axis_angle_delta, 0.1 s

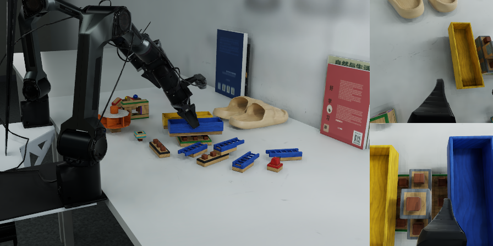R 375 -120 76, 48 -15 -86, -29 -96 0, 52. L 356 81 153, 55 -33 -76, -37 -92 13, 60. Camera -200 -1169 451, 44 84 -30, 89 -46 1

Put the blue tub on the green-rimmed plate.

right position: 0.0 0.0 -0.3; rotation: 0.16 0.94 -0.31 0.1; gripper: 1.1
left gripper: 6.0
